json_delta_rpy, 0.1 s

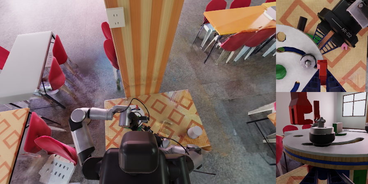R 309 -3 203, 59 79 17, 80 -60 1, 16. L 281 -4 310, 4 -28 -96, -99 -13 0, 10. Camera 37 -32 1314, 48 2 -88, 0 -100 -2

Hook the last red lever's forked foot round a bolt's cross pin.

{"right": {"grip": 0.00}, "left": {"position": {"x": 3.3, "y": 0.4, "z": -0.7}, "rotation": {"roll": 0.0, "pitch": 0.2, "yaw": 0.1}, "grip": 0.00}}
